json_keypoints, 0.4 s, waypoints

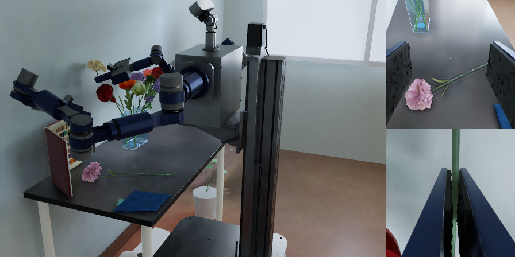R 666 -120 366, 91 25 -34, 35 -90 25, 3. L 456 311 345, -9 -88 -46, -100 9 1, 51. Base. Camera -493 1564 844, 35 -87 -34, -93 -37 0
{"right": {"points": [557.7, -150.0, 406.6, 662.4, -109.5, 362.7, 670.2, -129.9, 368.4]}, "left": {"points": [466.0, 416.6, 400.1, 420.4, 313.7, 345.4, 491.2, 307.3, 344.5]}, "base": [0.0, 0.0, 0.000]}

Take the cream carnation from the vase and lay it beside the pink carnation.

{"right": {"points": [588.3, -98.8, 556.5, 692.9, -59.9, 511.2, 699.9, -77.9, 516.3]}, "left": {"points": [466.2, 416.4, 400.2, 420.2, 313.6, 345.3, 491.8, 307.1, 344.5]}}
